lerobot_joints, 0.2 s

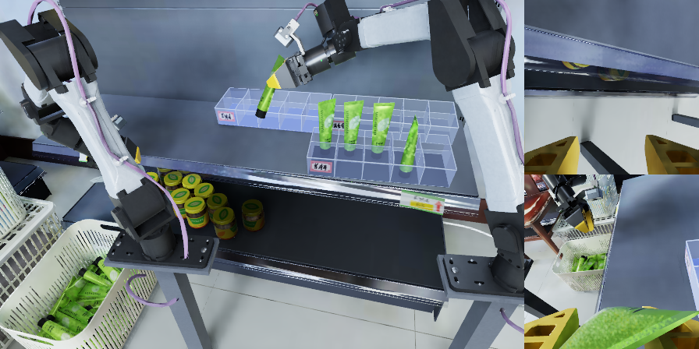R joints 36 127 106 -19 -55 -18, 369 130 637, -13 92 -38, 96 3 -27, 36. L joints 54 112 66 -58 37 55, 242 479 479, 37 -52 -77, -3 -84 55, 38. Camera -416 1 1016, 75 17 -64, 16 -98 -8
{"right_j1.pos": 36.2, "right_j2.pos": 127.3, "right_j3.pos": 105.8, "right_j4.pos": -19.0, "right_j5.pos": -54.7, "right_j6.pos": -18.1, "right_grip.pos": 39, "left_j1.pos": 54.3, "left_j2.pos": 112.4, "left_j3.pos": 65.6, "left_j4.pos": -58.2, "left_j5.pos": 37.0, "left_j6.pos": 54.5, "left_grip.pos": 41}

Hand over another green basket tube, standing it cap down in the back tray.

{"right_j1.pos": 34.5, "right_j2.pos": 125.2, "right_j3.pos": 104.7, "right_j4.pos": -20.1, "right_j5.pos": -51.3, "right_j6.pos": -19.2, "right_grip.pos": 0, "left_j1.pos": 58.8, "left_j2.pos": 116.8, "left_j3.pos": 63.1, "left_j4.pos": -48.6, "left_j5.pos": 32.4, "left_j6.pos": 47.7, "left_grip.pos": 40}
